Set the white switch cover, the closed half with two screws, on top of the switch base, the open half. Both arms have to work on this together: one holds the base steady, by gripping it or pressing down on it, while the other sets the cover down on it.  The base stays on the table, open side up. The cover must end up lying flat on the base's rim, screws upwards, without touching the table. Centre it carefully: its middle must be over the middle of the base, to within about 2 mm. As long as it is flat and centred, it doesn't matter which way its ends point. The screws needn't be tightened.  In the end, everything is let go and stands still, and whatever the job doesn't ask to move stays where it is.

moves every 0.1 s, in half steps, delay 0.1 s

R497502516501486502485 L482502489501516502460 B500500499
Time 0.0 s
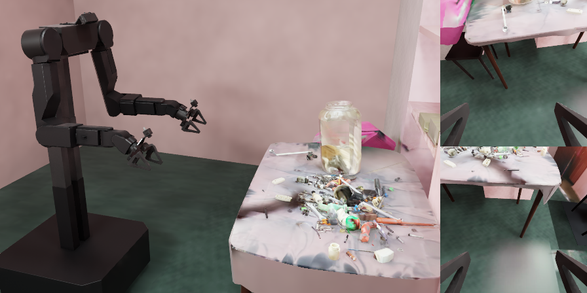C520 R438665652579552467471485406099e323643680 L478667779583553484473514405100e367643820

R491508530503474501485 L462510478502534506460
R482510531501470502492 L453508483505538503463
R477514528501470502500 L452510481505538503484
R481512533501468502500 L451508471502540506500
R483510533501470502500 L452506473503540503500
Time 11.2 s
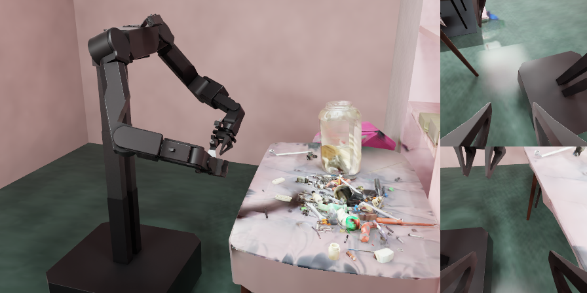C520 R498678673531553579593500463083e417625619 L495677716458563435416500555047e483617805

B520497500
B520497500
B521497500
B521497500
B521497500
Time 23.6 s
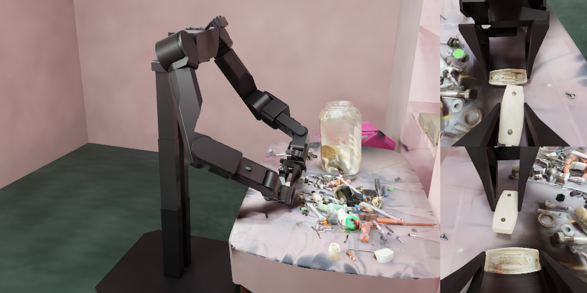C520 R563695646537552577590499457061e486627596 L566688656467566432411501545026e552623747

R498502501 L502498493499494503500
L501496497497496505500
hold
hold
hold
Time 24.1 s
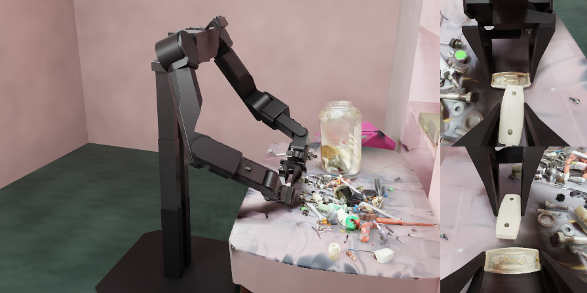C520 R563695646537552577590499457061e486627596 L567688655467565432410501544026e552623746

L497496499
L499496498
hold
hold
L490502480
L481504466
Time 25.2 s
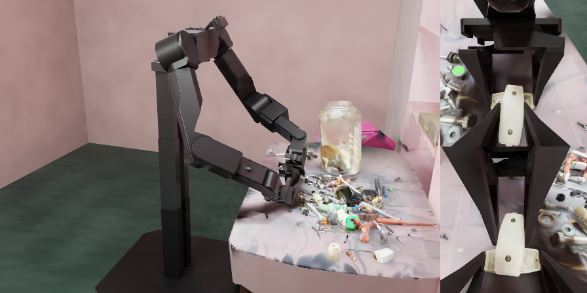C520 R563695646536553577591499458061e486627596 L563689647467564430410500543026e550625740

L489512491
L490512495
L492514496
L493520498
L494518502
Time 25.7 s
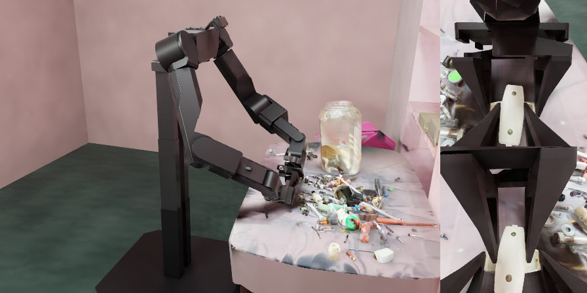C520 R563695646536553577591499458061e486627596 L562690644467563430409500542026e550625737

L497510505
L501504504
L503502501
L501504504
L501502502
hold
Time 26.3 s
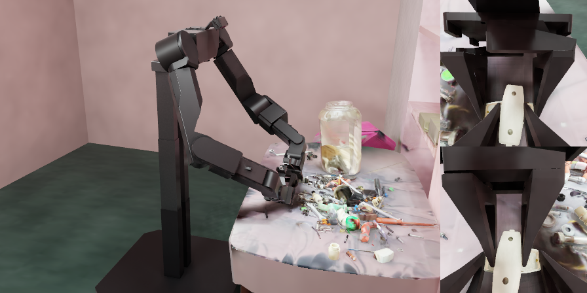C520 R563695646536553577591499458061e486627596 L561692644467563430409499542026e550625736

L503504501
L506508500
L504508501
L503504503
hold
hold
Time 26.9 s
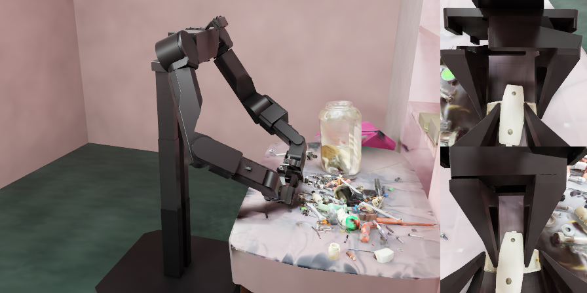C520 R563695646536553577591499458061e486627596 L562693644467563430409499542026e550624735

L503502501
L503504501
L503504501
hold
hold
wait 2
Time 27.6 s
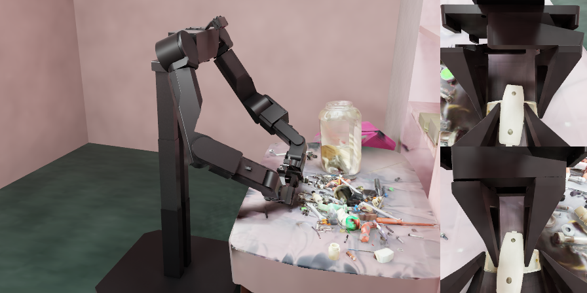C520 R563695646536553577591499458061e486627596 L562693644467564430410500543026e551624735

hold
hold
L501500502499500498516
L501500502500500500517
L499500503500500500511
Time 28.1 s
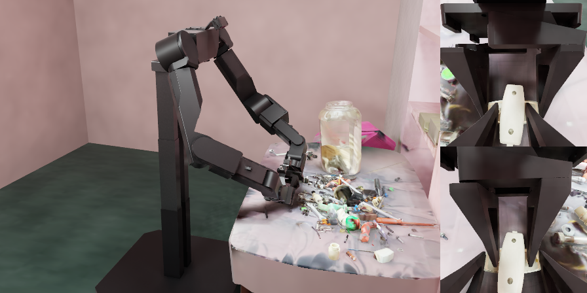C520 R563695646536553577591500458061e486627596 L562693644467564431410500543036e551624734

hold
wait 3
L498490501
L499480498
R500498500500500500524 L503472501
R500498500500500500524 L508468506
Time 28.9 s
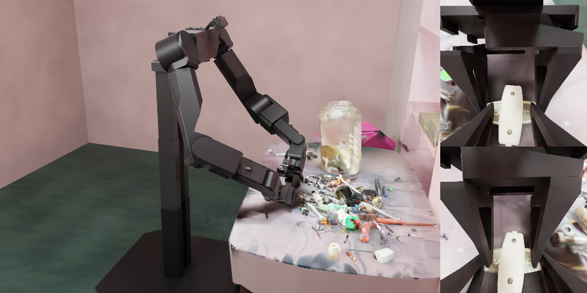C520 R563695646536553577591500458065e486627596 L562692644467566432410500544042e551624735

R503494501501500497514 L509468510
R503492501 L507468508
R499482498 L508466512
R498470494 L513466521
R493450479 L520466531
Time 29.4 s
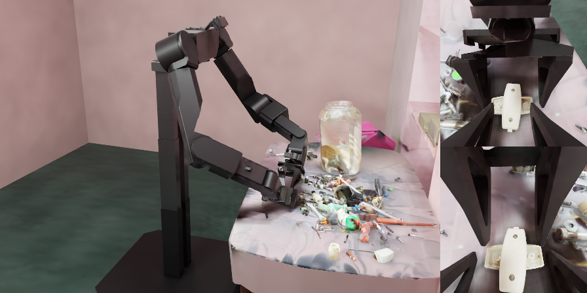C520 R562696646535555576591501458083e485627596 L563687647467566432410500544042e550625740

R492438461 L520468531
R493442452498500494500 L517472526
R498460473 L508480512
R500464485502498493500 L507482510
R496464487 L506480513
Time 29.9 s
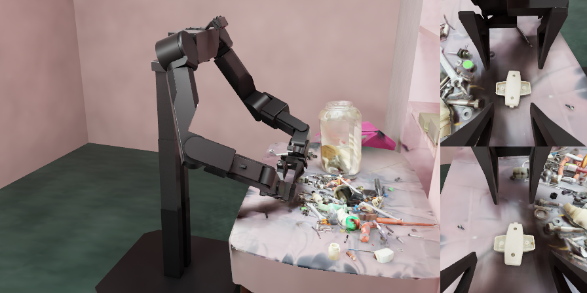C520 R560688640535555576591501458083e480625591 L567682653467566432410500544042e551624746

R495464476 L511482515
R499468475 L511486515
R499470484 L507484508
R498472488 L506482506
R498472486 L507484508
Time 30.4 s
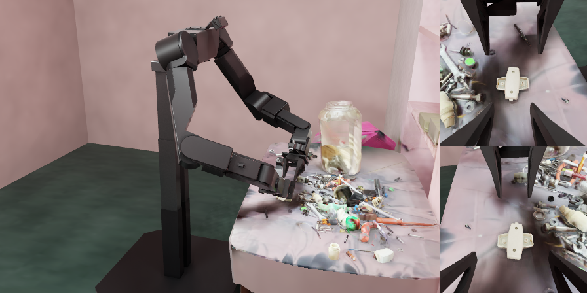C520 R558683638535554577591501458083e477623589 L568680656467565432410500544042e551624749

R497474484 L507486510
R499474484 L505486511
R501478489 L504488505
R502482493 L503490501
R503484495 L503492501
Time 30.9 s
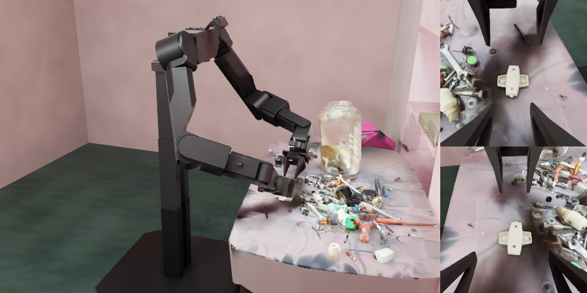C520 R557681636535554576591501458083e476623588 L569679657467565432410500544042e551623750

R503484495 L503492501
R503484495 L503492501
R503484495 L503492501
R503484495 L503492501
R503488495 L503492501
R501492497 L503492501
R500494500 L503492501
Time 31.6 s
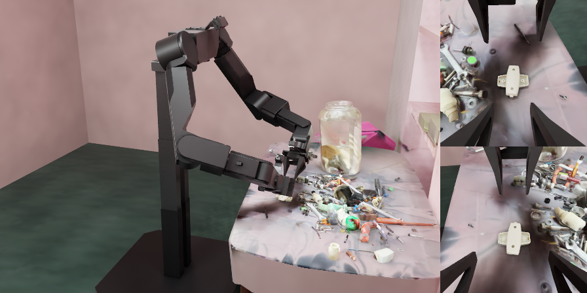C520 R558680635536554576591500458083e476622587 L569679657467565432410501544042e551623750

R500496500 L501494502
L501494502
L501494502
L500496500
L500496500
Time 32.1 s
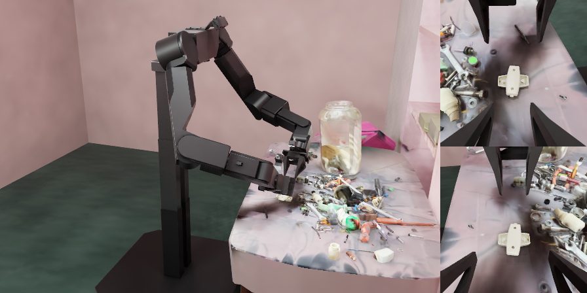C520 R558680635536553577591499458083e476622587 L569679657468565431410501543042e551624751

L500496500
hold
L500496500
L500496500
L500496500
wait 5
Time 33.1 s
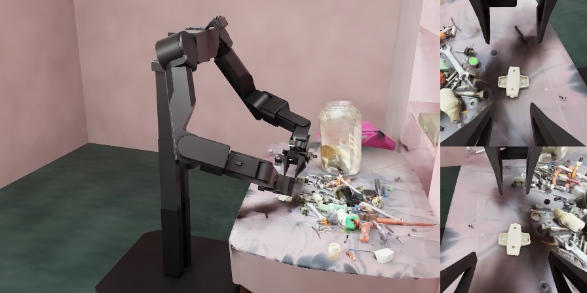C520 R558680635536553577591499458083e475622587 L569678657468564431410501543042e551624751

hold
hold
hold
hold
hold
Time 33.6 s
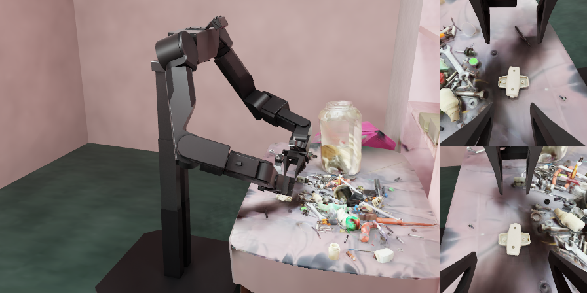C520 R558679635536553577591499458083e475622587 L569678657468564431410501543042e551624751

hold
hold
hold
hold
hold
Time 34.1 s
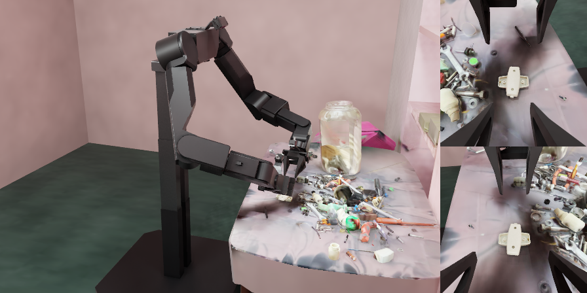C520 R558679635536553577591499458083e475622587 L569678657468564431410501543042e551624751

done
